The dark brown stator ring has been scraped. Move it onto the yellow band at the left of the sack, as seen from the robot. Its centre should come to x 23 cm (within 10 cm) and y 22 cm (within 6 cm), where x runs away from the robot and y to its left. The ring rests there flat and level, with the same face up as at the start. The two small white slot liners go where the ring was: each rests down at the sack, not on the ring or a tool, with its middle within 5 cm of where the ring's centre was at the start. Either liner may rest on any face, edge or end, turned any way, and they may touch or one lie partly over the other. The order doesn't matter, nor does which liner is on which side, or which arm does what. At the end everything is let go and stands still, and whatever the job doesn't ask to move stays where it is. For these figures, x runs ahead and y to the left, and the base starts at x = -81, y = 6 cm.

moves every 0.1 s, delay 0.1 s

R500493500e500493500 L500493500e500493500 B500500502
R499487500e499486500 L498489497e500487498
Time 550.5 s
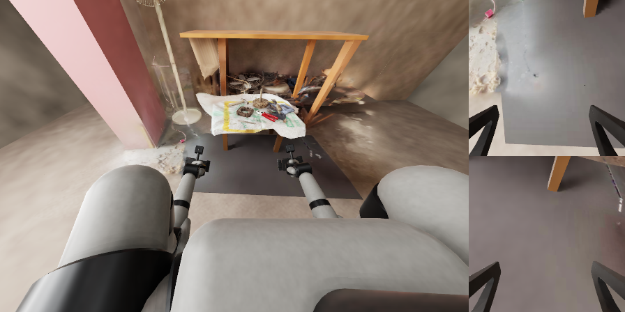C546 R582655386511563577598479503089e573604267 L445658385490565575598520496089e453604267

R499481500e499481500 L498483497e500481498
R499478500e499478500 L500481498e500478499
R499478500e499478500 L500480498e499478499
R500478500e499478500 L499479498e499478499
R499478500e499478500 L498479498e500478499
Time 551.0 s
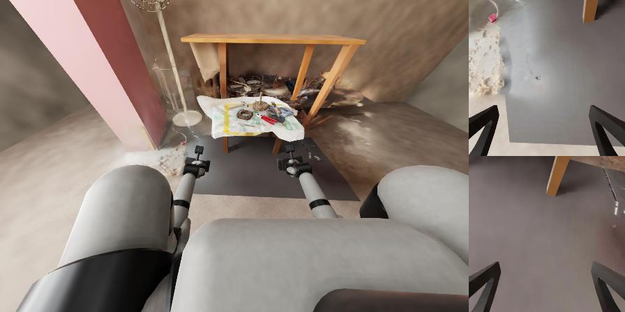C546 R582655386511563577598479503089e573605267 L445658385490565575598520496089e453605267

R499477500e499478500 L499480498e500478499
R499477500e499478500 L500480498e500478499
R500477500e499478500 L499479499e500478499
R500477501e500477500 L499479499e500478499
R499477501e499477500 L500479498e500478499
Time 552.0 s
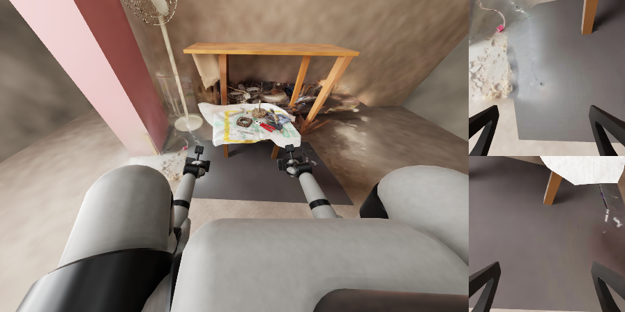C546 R582655386511563577598479503089e573605267 L445658385490565575598520496089e453605267

R499477500e499477500 L499480498e500478499
R499477501e499477500 L499479498e500478499
R499477501e499478500 L499479498e499478499
R500477500e499478500 L499479498e499478499
R500478500e500478500 L498480498e500478499
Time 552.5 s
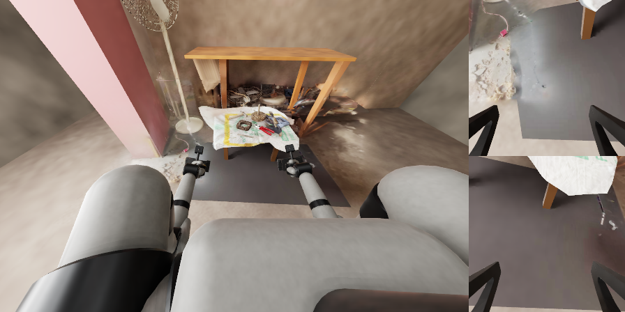C546 R582655386511563577598479503089e573605267 L445658385490565575598520496089e453605267

R499477500e499477500 L498480498e500478499
R499477500e499478500 L499480498e500478499
R499478500e499478500 L500479498e500478499
R499482501e499483500 L500484498e500483499
R499489500e499490500 L500492498e500490499
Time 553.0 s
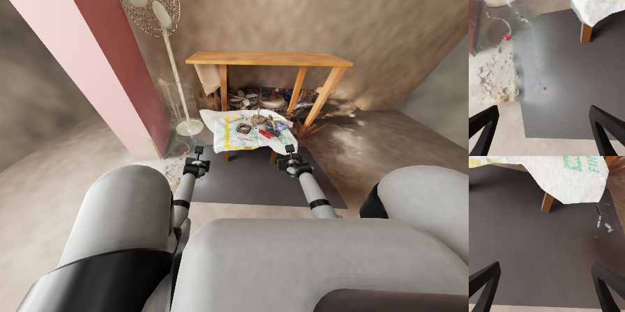C546 R582655386511563577598479503089e573606267 L445658385490565575598520496089e453606267

R499495500e499495500 L499498498e500495499
R500498500e499496500 L499500498e500497499
R500498500e499497500 L498501498e501497499
Re499497500 L498501498e501497499
L499501497
R499498500 L500501497
L500501498
hold
R499498501 L499501498
R499498501 L499501497
L499501498
L499501498
L499501498
L499501498
L499501498
L499501498
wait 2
R495497491498494500500 L506497491498506500500
R489495482496487501500 L511494482496512499500
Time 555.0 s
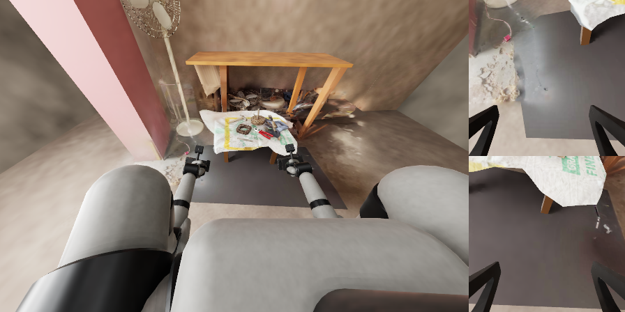C546 R581654386510564576598479505089e576604266 L445657384491566575598520494089e451604265

R485493475494482501500 L514492475494517499500
R485497471492482500500 L514496471492519499500
R483496470492481500500 L516495470492519500500
R482495471493481500500 L515494471493519500500
R483495470493481499500 L517494470493519500500
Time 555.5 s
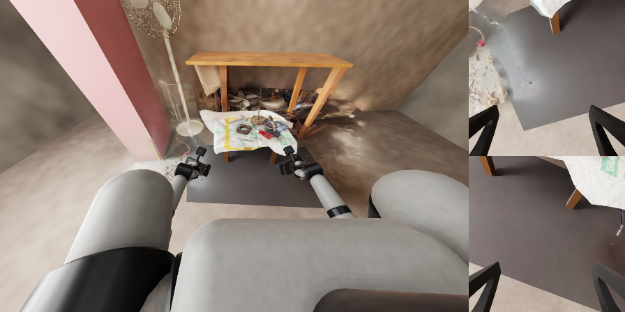C546 R573650374486571569592483536089e588601258 L453652373514573567591517463089e438600258

R483496469492480499500 L515495469492519501500
R483495469492480499500 L516494469492519501500
R484494470492481498500 L516493470492519501500
R483494469492481498500 L516493470492519501500
R482494469492481498500 L516493470492519502500
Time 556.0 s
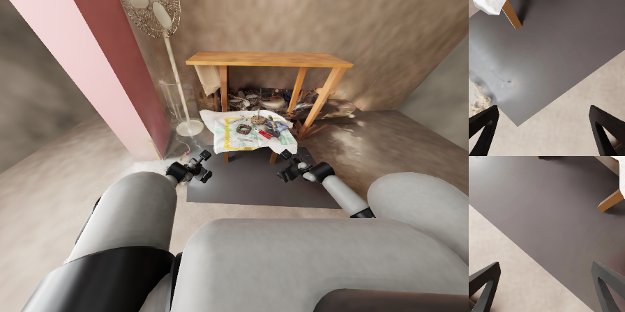C546 R565648359468580551574488566089e601591254 L461649359531581550574512434089e425591254

R484492471493481498500 L515491471493519502500
R482492471493480498500 L516490471493519502500
R483490473494480497500 L515488474494519503500
R483489474494481496500 L516487474494519503500
R485489474495481495500 L515488474495519504500
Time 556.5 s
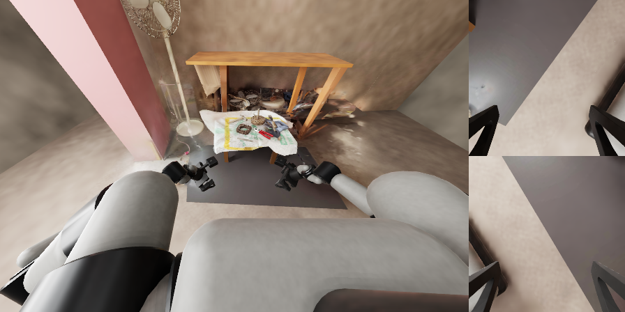C546 R555645343458587525546497589089e611579255 L471645342542587525546503411089e416578255

R485488474495480495500 L513487475495519505500
R488490478496483496500e510472511 L511489478496516504500e490472511
R490491483497486496500e507475511 L509490484497513503500e492475510
R496493493499493497500 L502492494499507502500
R498493500501497499500 L501494499500503501500
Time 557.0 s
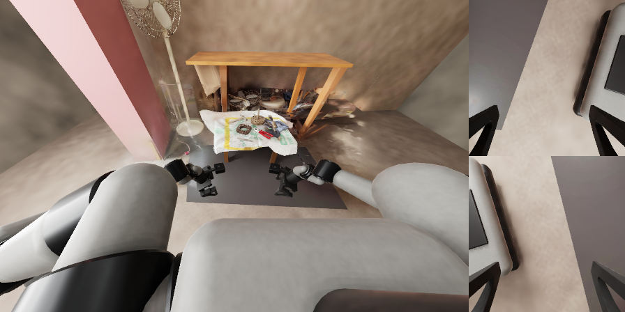C546 R550643334459591510527501596089e614570259 L476642334542590511527499404089e412570258

R500497501 L499497500
R500498501 L499497500
R500498501 L500497500
R500497501 L500497500
R500498500 L500497500
R500498500 L500497500
R499497501 L500497500
R499497501
R499497501
R499497501
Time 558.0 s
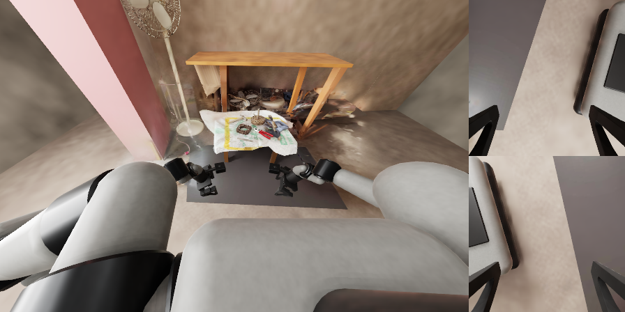C546 R550643334459591510526501596089e615569260 L476642334541590511527500404089e412569259

R499498501
R499498501
R499498501
R500498501
R500498500
R500498500
R500497501
R499497501
R499497501
R499498501
R499498501
R500498500
R500498501
R499498501 B505499500
R500497501 B510499500
R500498501 B515498500
R499498500 B518498501
R500498500 B519497500
R500498500 B519497500
R499497501 B519496500
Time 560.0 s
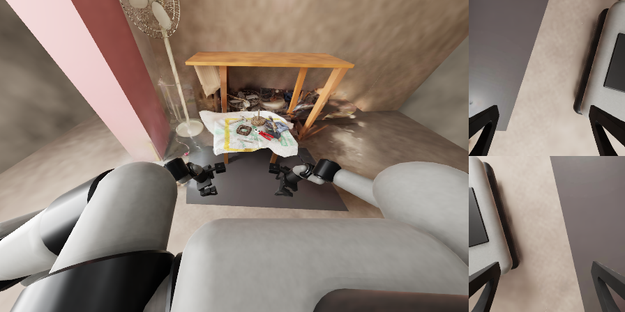C546 R550643334459591510526501596089e615569259 L476642334541590511526500404089e412569258

R499497501 B519496500
R499497501 B520496500
R499498501 B520497500
R499498501 B520497500
R499498500 B519497500
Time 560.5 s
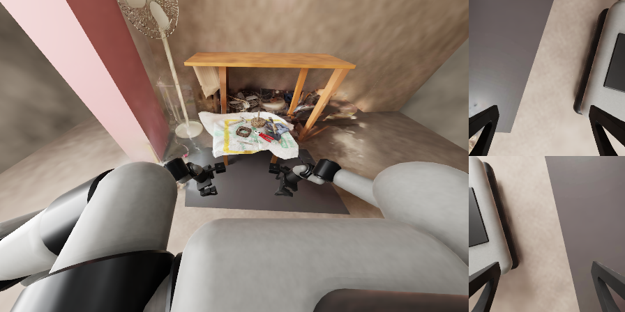C546 R550643334459591510526501596089e615569259 L476642334541590511526500404089e412569258

R500498500 B519497500
R500498500 B519496500
R499498501 B519496500
R499497501 B519496500
R500498500 B520497500
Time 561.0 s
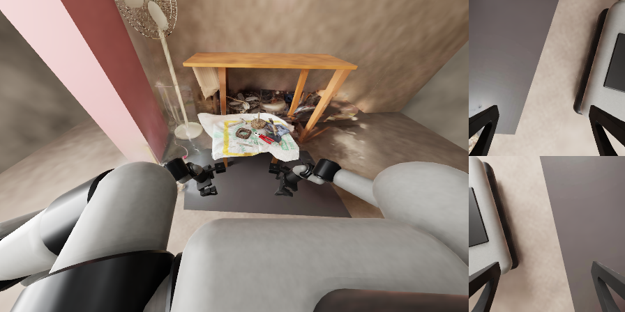C546 R550643334459591510526501596089e615569259 L476642334541590511526500404089e412569258

B520497500
R499498500 B520497500
R499497501 B519496500
R500497501 B519496500
R500498501 B519496500
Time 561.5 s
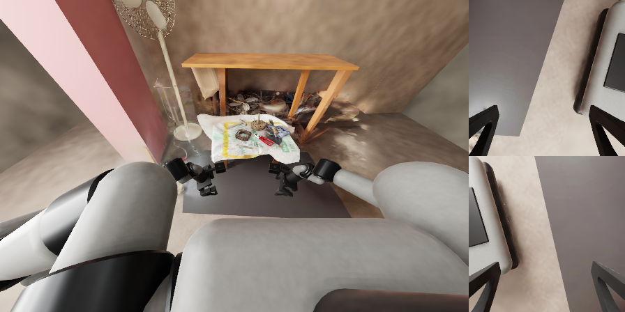C546 R550642334459591510526501596089e615569259 L476642334541590511526500404089e412569258

R500498501 B519497500
R500498500 B520497500
B520497501
R499498501 B520497500
R499498501 B519496500
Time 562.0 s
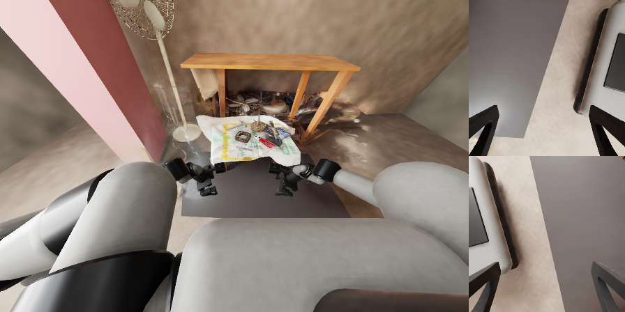C546 R550642334459591510526501596089e615569259 L476642334541590511526500404089e412569258

R500498501 B519496500
B519496500
B519497501
B519497500
B519497500
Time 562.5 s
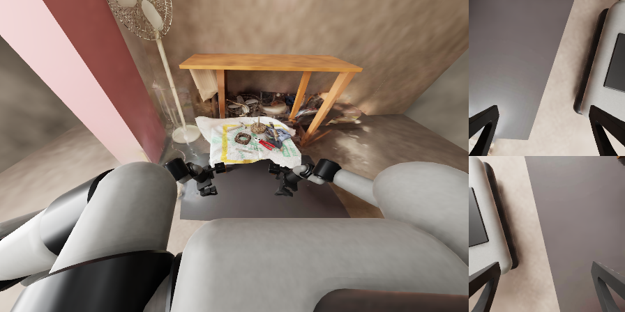C546 R550642334459591510526501597089e615569259 L476642334541590511526500404089e412569258

B519496500
B520496500
B520496500
B520497500
B520497500
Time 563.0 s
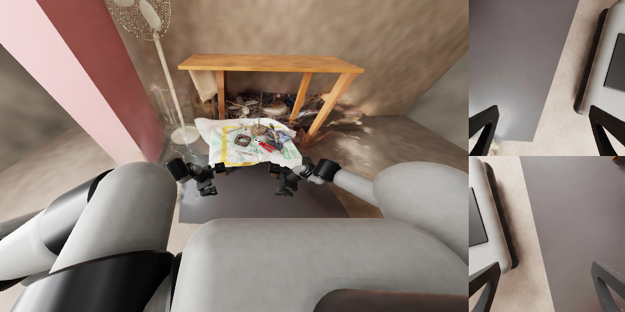C546 R550642334459591511526500597089e615569259 L476642334541590511526500404089e412569258

B519497500
B519497500
B519496500
B519496500
B519496500
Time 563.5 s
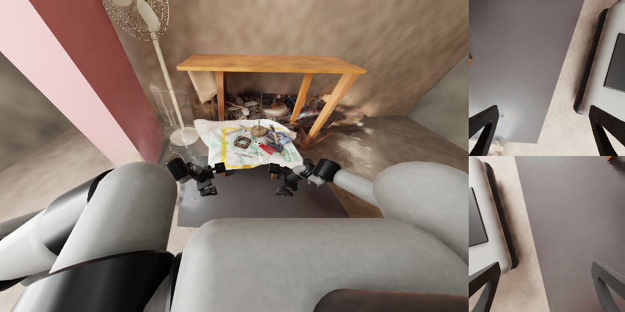C546 R550642334459591511526500597089e615569259 L476642334541590511526500404089e412569258

B520496500
B520497500
B520497500
B519497500
B519497500
